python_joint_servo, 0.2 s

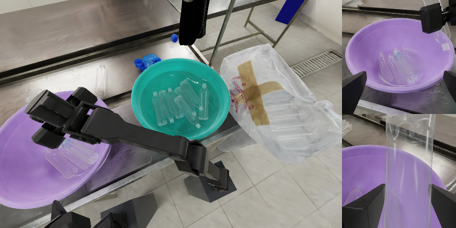R joints 55 121 130 -35 14 2, 378 235 331, 70 58 -42, 66 -75 7, 46. L joints 18 31 87 -82 0 1, 90 260 374, 85 28 -44, 31 -95 -1, 86. Camera 49 -19 716, 44 -17 -88, -36 -93 0
right.servo_j([0.964, 2.107, 2.271, -0.611, 0.246, 0.034])
right.gripper.move(0.046)
left.servo_j([0.322, 0.538, 1.525, -1.435, 0.003, 0.011])
left.gripper.move(0.086)

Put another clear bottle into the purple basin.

right.servo_j([0.965, 2.132, 2.273, -0.606, 0.245, 0.039])
right.gripper.move(0.039)
